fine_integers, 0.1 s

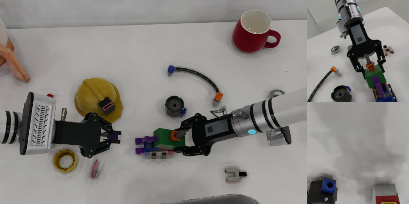R 332 -68 64, 6 78 -62, -100 8 0, 36. L 343 73 106, 2 -82 -57, -91 22 -36, 12. Camera 98 21 775, 43 -5 -90, -12 -99 0
33207,-6762,6419,-16009,17463,7770,3576,34285,7270,10625,13152,-20371,10834,1178

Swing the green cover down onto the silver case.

33191,-6627,6451,-16135,17664,7638,2426,34141,7289,10539,13120,-20408,10794,36
